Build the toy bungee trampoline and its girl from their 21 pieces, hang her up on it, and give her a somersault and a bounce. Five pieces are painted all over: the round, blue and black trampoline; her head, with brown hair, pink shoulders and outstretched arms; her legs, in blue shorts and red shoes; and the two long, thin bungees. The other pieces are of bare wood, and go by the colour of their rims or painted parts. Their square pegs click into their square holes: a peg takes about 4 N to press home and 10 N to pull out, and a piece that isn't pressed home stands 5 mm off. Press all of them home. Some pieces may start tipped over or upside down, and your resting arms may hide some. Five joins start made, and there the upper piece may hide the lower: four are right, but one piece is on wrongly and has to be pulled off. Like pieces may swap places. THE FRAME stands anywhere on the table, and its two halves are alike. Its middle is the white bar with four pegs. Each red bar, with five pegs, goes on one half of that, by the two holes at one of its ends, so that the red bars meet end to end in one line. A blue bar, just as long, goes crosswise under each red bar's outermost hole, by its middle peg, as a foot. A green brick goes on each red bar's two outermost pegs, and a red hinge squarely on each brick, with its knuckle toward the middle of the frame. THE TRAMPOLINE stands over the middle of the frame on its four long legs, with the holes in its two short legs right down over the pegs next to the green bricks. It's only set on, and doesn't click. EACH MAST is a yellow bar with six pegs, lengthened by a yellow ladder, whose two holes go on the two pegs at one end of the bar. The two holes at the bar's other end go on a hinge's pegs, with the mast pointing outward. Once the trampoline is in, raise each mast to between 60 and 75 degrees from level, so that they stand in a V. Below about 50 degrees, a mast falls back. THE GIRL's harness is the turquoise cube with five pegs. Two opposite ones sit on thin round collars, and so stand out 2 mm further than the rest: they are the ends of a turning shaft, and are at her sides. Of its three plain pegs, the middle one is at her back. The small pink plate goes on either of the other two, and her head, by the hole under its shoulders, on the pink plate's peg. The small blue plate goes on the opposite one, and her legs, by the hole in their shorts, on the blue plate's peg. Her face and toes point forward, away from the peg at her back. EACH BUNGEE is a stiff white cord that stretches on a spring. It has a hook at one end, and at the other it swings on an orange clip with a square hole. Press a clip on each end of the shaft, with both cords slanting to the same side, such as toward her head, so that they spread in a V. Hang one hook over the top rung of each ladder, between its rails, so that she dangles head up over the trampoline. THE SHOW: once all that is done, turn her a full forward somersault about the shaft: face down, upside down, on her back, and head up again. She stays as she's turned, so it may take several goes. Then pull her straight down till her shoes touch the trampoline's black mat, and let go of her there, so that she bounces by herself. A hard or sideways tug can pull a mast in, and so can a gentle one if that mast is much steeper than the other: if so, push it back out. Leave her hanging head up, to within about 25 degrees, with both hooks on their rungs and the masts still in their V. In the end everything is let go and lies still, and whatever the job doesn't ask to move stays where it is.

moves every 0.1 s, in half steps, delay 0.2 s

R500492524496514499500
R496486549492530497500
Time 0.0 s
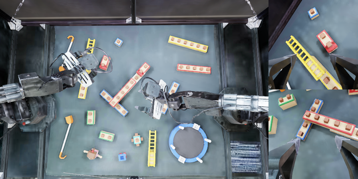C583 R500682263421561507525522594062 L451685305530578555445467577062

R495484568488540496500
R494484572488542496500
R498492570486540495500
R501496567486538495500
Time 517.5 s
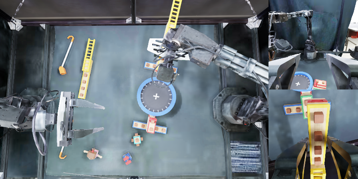C583 R527668304495600506403494524030 L476623246600498499501502600049

R513532499496498492490 L500512497
R513528499497498493490 L500512497
R511524498498498496490 L500514497
R511522498496498495490 L500514497
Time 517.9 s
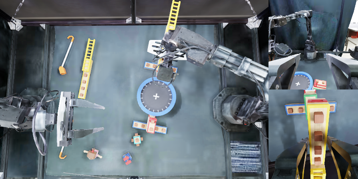C583 R528673305499600505403498523030 L476623246600498499501502600049

R511522498496498495490 L500512497
R511522498497498493490 L500512497
R511516495496498495490 L500514497
R510510497 L500512497
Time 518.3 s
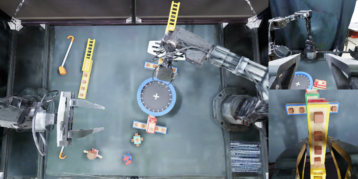C583 R529676305500600505402499522030 L476623246600498499501502600049

R508508496 L500512497
R508508496 L500512497
R507506493 L500514497
R507506493 L500514497
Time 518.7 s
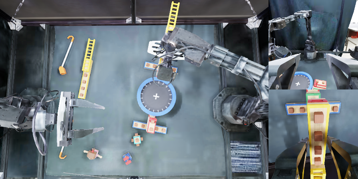C583 R529678306501600504402500521030 L476623246600498499501502600049

R507506493 L500512497
R506504495 L500512497
R506504495 L500512497
R505504496 L500514497
R505504496 L500514497
R505504496 L500512497
R505504496 L500512497
R505504496 L500512497
R505504496 L500514497
R504502498 L500514497
L500512497
L500512497
L500512497
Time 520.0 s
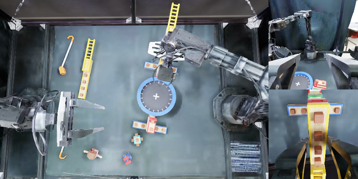C583 R530678305502600503402501521031 L476623246600498499501502600049

L500512497
L500514497
L500514497
L500512497
L500512497
L500512497
R501504496 L500512497
R502510494 L500514497
R501508496 L500512497
R498506496 L500512497
R497506498 L500512497
R497508498 L500512497
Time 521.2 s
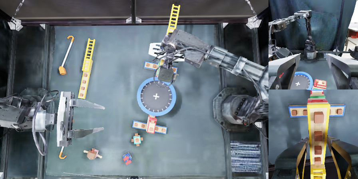C583 R531680305503600503402502521031 L476623246600498499501502600049

R497508498 L500514497
R497506498 L500512497
R497506498 L500512497
R497506498 L500514497
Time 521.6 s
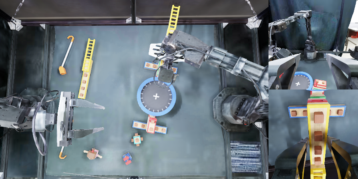C583 R531681305502600503402502521031 L476623246600498499501502600049

R497506498 L500514497
R497506498 L500512497
R498508499 L500512497
R498510499 L500512497
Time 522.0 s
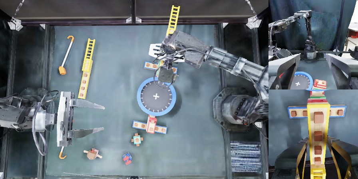C583 R531682305502600503402501521031 L476623246600498499501502600049

R500500500 L500512497
L500512497
L500512497
R500496500 L500512497
L500512497
R498498496 L500512497
R497500490500500503490 L500512497
R491500491 L500512497
R488502496 L500512497
R485502497 L500512497
R490504500501500498490 L500512497
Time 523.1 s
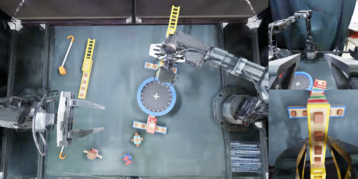C583 R531682305501600503402501521031 L476623246600498499501502600049

R493502507504500498490 L500512497
R495502511505500496490 L500512497
R497502515507500497490 L500512497
R501504513 L500512497
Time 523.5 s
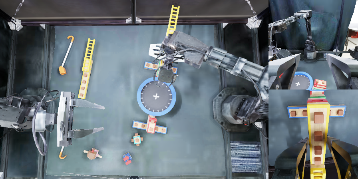C583 R531682305502600504402501521031 L476623246600498499501502600049

R503504512502500497490 L500512497
R505504504 L500512497
R504502498498502499490 L500512497
R506502492 L500512497
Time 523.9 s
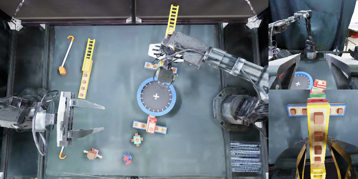C583 R531682305503600505402502520031 L476623246600498499501502600049

R506502492 L500512497
R504502488497500500490 L500512497
R499502484494500501490 L500512497
R497502480 L500510497
R491502481496500502490 L500510497
R489500482498500503490 L500510497
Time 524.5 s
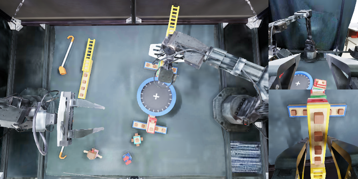C583 R531682305502600504402502520031 L476624246600498499501502600049

R488502489 L500510497
R486502495502500501490 L500510497
R487502501 L500506497
R486502502 L500506497
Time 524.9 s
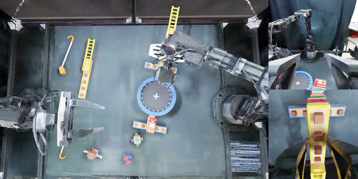C583 R531682305502600504402501521031 L476624246600498499501502600049

R490502507503500500490 L500506497
R495502511506500499490 L500506497
R497502515 L500506497
R503502512502500497490 L501504498
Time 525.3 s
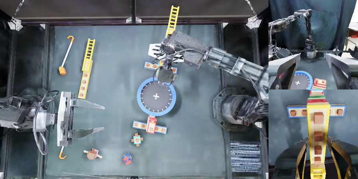C583 R531682305502600504402501521031 L476624246600499499501502600049

R507502507 L501504498
R507502500 L501504498
R505502494498500499490 L501504498
R505502489496500499490 L501504498
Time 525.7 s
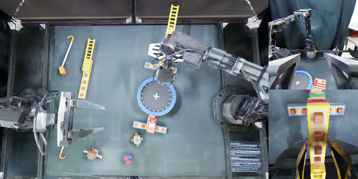C583 R531682306503600505402502521031 L476624246600499499501502600049

R503502485 L501504498
R500500480496500502490
R498502476
R490502483
R484502488498500503490
R481502489
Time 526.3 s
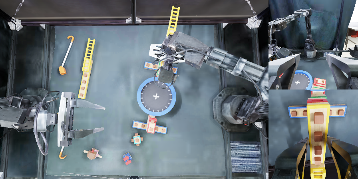C583 R531682304502600504402501521031 L476624246600499499501502600049

R482502494500500503490
R486502502503500500490
R486500505
R490502510506498499490
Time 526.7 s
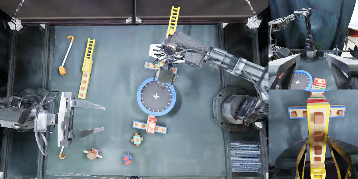C583 R531682304502600503402501521031 L476625246600499499501502600049

R495502514
R498502516504500498490
R498504506
R498508499501500498490
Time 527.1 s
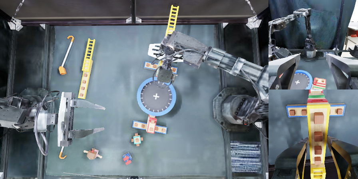C583 R530682305502600505402501521031 L476625246600499499501502600049

R500510493498500499490
R500512490
R501516491
R501518491
R503524492497500498490
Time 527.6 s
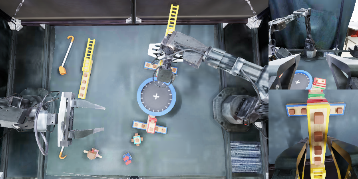C583 R530682306502600506402501521031 L476625246600499499501502600049

R505528494496500495490
R507532493496500492490
R507536493496498492490
R510538493497498490490
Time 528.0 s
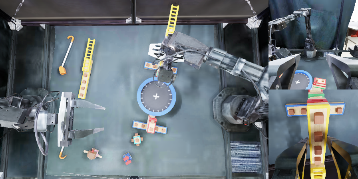C583 R531682306501600506402500521031 L476625246600499499501502600049

R512540494497500490490
R511542491495498489490
R511542488494498488490
R512540487494500488490
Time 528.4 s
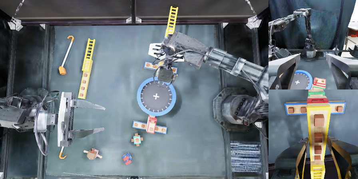C583 R531682307502600507402500520031 L476625246600499499501502600049

R500500500500500500490
R500500500
R501506498
R501508496
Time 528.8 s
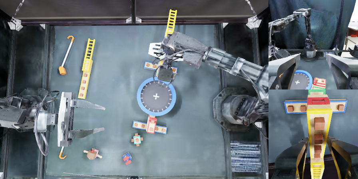C583 R531683308502600508402500520031 L476625246600499499501502600049

R500492490508500496490
R498476486516500492490
R499476484523498492490
R495476484526496494490
R492478484525498496490
